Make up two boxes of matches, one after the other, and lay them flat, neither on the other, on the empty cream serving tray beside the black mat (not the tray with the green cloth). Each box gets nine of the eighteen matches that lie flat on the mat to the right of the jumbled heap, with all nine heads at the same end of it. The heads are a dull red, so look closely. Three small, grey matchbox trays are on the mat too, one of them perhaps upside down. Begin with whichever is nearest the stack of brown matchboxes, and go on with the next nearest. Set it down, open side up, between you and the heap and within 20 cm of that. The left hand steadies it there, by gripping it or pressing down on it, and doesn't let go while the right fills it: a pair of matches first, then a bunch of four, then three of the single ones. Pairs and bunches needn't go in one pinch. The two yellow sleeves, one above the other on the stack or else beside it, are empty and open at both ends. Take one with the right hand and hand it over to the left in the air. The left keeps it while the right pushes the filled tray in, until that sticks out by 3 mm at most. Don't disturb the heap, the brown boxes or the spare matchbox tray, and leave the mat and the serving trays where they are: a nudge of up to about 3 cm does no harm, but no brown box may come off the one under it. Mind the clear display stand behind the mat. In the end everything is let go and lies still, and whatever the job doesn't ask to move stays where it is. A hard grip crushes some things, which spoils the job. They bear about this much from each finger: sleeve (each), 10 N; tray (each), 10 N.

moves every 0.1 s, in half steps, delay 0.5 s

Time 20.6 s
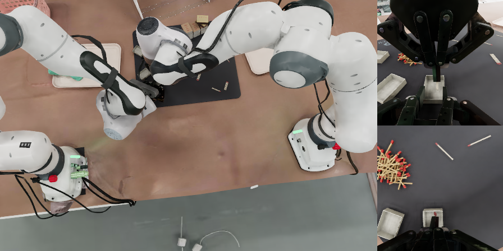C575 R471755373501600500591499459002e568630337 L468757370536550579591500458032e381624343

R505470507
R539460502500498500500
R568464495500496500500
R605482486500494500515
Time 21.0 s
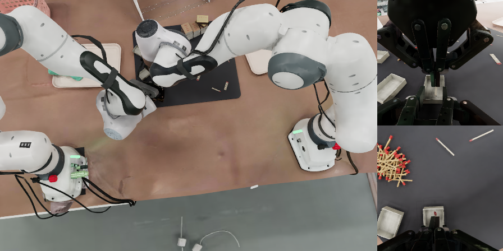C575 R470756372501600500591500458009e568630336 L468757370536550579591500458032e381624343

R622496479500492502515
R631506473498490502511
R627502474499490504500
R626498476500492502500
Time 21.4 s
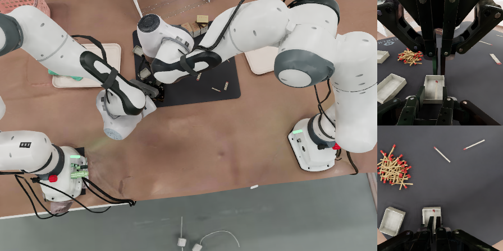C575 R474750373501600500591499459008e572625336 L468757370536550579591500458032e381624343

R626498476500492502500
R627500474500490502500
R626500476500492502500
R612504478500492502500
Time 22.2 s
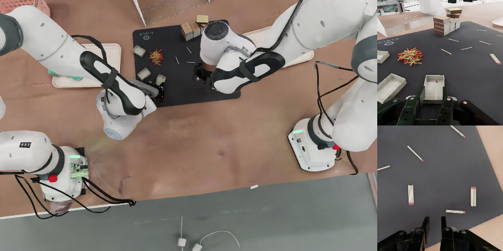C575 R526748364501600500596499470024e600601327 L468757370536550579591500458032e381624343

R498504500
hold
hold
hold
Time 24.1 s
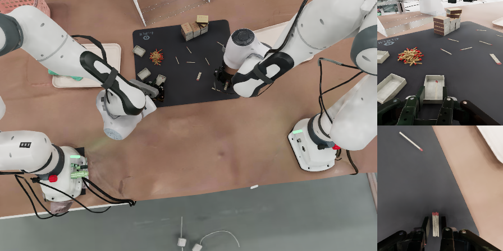C575 R544760368500600500596500472022e601602330 L468757370536550579591500458032e381624343

R478442503500502500495
R457434507
R411462514500506498495
R384486520500508498495
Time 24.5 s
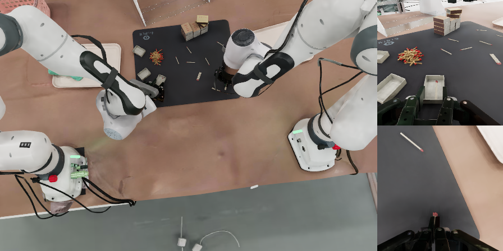C575 R544760368500600500596500472005e602601330 L468757370536550579591500458032e381624343

R368502525500508498495
R371498526498508498495
R373490528500508498495
R370492524500508498495
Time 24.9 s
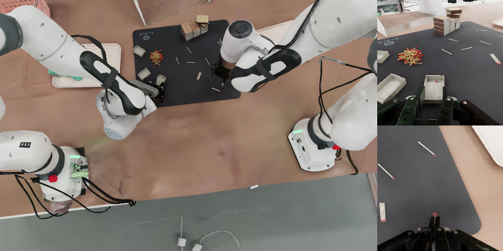C575 R539751369499600501596501471005e606599326 L468757370536550579591500458032e381624343

R370496524500508500495
R371494526500508500495
R382494525500506498495
R394500519500506498495
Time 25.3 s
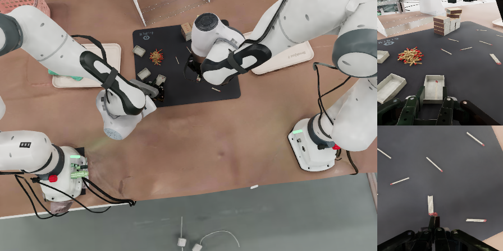C575 R511749374500600500594500465005e592607333 L468757370536550579591500458032e381624343

R433508511
R468510503
R494502499
R496492501
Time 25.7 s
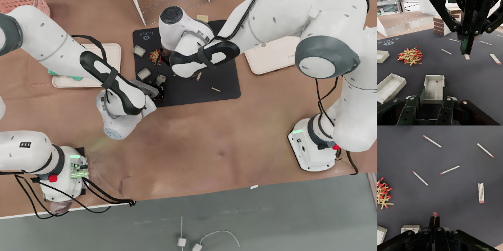C575 R488748379499600500592501460005e579617337 L468757370536550579591500458032e381624343

R498494502
R500496500
R500496498
R500494498
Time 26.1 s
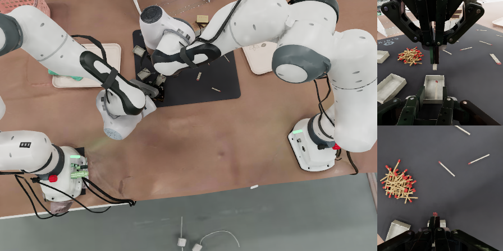C575 R473751381500600499591500458005e570628339 L468757370536550579591500458032e381624343

R500494500
hold
hold
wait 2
R491514481
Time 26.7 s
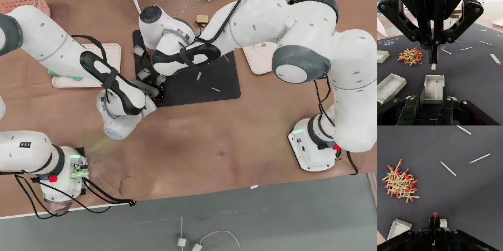C575 R472750381500600500591500458005e570628339 L468757370536550579591500458032e381624343

R482528462
R479534459
R483526472
R493510493
R495502497
R495500497500500500514
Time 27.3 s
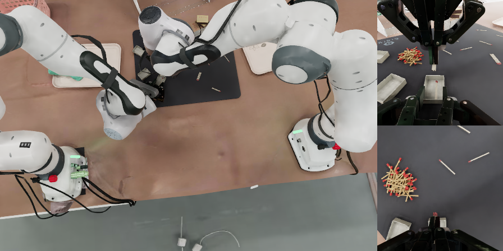C575 R472751378500600500591500458005e570629339 L468757370536550579591500458032e381624343

R498500498500500500507
R501486504500500500505
R504472510
R525460529500476500500
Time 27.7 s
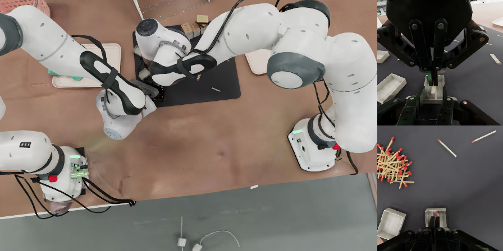C575 R469756373500600500591500458005e567631337 L468757370536550579591500458032e381624343

R543460544500454500500
R567480564498432500500
R576494573498416500500
R571510566498422500500
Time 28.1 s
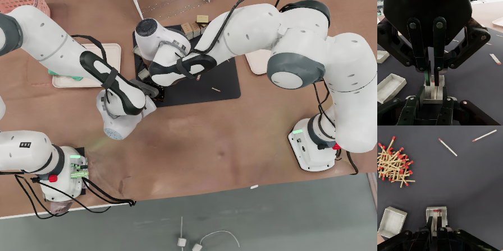C575 R469754373500600500591500458011e568630337 L468757370536550579591500458032e381624343

R559512555498432502500
R530512524500460502500
R511514508500486502500
R497508496
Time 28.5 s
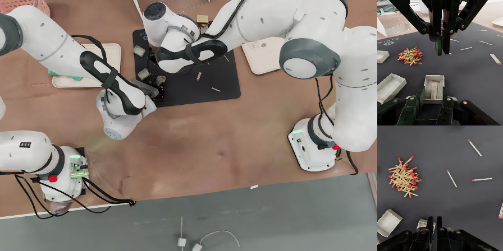C575 R479748384501600500600499497011e574625341 L468757370536550579591500458032e381624343

R496504499
hold
hold
hold
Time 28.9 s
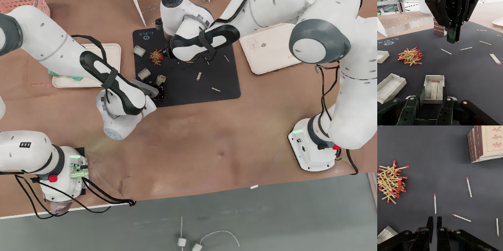C575 R490751394500600500594500535011e580623347 L468757370536550579591500458032e381624343

hold
R493522517
R485542535
R486548537
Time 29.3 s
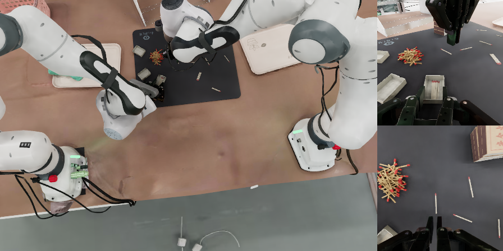C575 R489751394500600500593500536011e580624348 L468757370536550579591500458032e381624343

R488534524
R495510507
R498506502
R502506500
hold
R500502500500502500489
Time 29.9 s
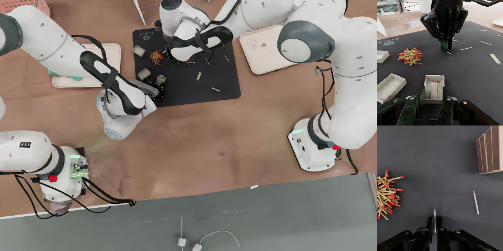C575 R487759399500600500593500536011e577630351 L468757370536550579591500458032e381624343

R500502500500502500489
R500482500500500500492
R500462500
R492440485500518500500
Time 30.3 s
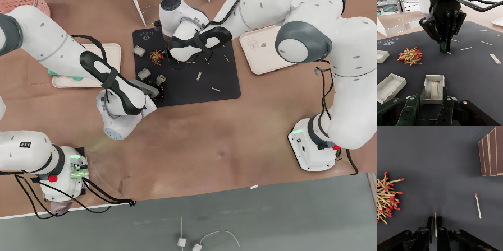C575 R487760400500600500593500536011e576631352 L468757370536550579591500458032e381624343

R485436468498536498500
R468460438500564498499
R458482424500586498499
R454500424502582500499
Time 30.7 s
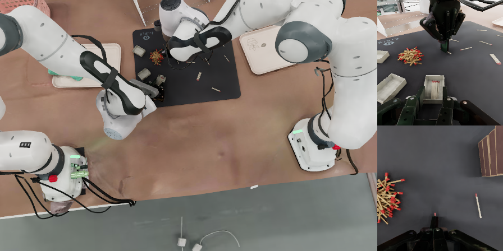C575 R487759400500600500593500536001e576630351 L468757370536550579591500458032e381624343

R456500436502574500499
R471506468500544500499
R483512484500516500499
R496508501
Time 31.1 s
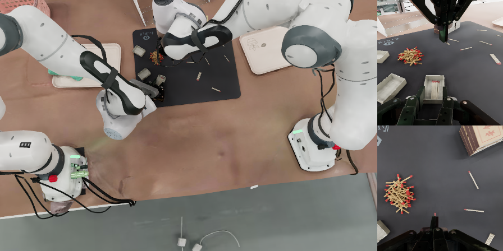C575 R482748391500600499600500500001e576626345 L468757370536550579591500458032e381624343

hold
R500496498
R500496498
hold
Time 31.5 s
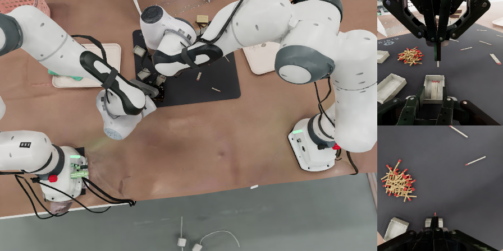C575 R474750380500600500591500459001e571627338 L468757370536550579591500458032e381624343

hold
hold
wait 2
R493514481
R484528464
